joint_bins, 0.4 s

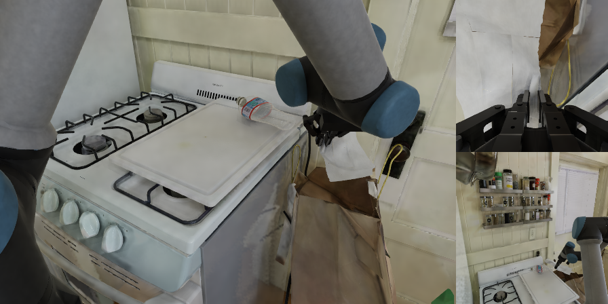R joints -224 -56 105 -151 -68 121, 618 -284 34, 40 13 -91, -29 96 0, 9. Camera -89 -296 394, 80 30 -51, 35 -94 0

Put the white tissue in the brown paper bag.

126 156 131 98 128 125 0
